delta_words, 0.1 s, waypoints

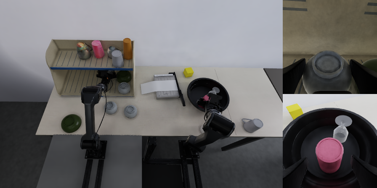R 497 902 488, 29 62 73, 93 0 -36, 87. L -260 946 795, 1 30 95, 100 1 -2, 89. Camera 1017, 2 86 52, 100 -2 0

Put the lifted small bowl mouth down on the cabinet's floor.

R right 8 down 22 away 20 cw 1 tipright 1 open 1 L up 13 near 17 tipaway 2 ccw 1 tipright 1 open 1
